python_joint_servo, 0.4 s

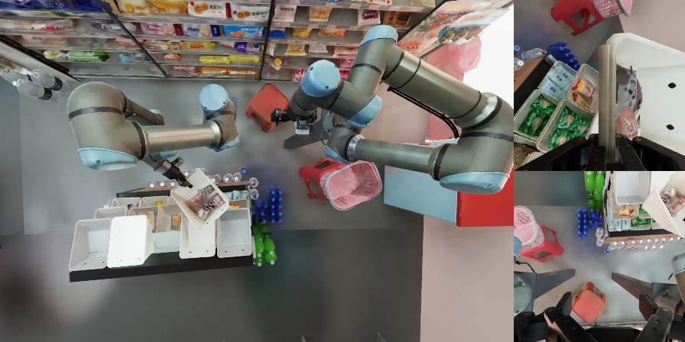R joints 163 -121 118 -86 -82 68, -82 4 182, -14 3 -99, -8 100 4, 88. L joints 201 -48 137 -149 -45 -40, -399 447 -227, -54 -59 -60, -40 -44 80, 7. Camera -249 152 940, -3 -6 -100, 10 -99 6
right.servo_j([2.838, -2.115, 2.059, -1.500, -1.437, 1.192])
right.gripper.move(0.088)
left.servo_j([3.501, -0.834, 2.388, -2.593, -0.784, -0.695])
left.gripper.move(0.007)

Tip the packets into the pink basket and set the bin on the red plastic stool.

right.servo_j([3.291, -2.092, 2.123, -1.652, -1.487, 1.629])
left.servo_j([3.709, -0.839, 2.441, -2.521, -0.850, -0.847])
left.gripper.move(0.000)
